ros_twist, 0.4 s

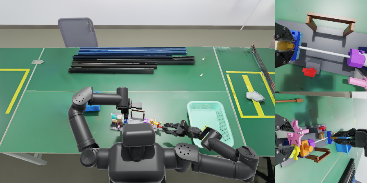R 286 -205 188, 32 81 -50, 93 -36 1, 30. L 388 94 149, -1 -1 -100, -100 -3 1, 21. Camera -161 -12 1384, 54 1 -84, 1 -100 -1

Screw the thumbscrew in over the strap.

right_twist: {linear: {x: 0.000, y: 0.000, z: 0.000}, angular: {x: 0.00, y: 0.00, z: 0.00}}
right_gripper: {position: 0.031}
left_twist: {linear: {x: -0.004, y: 0.000, z: -0.001}, angular: {x: -0.01, y: -0.01, z: -0.73}}
left_gripper: {position: 0.000}
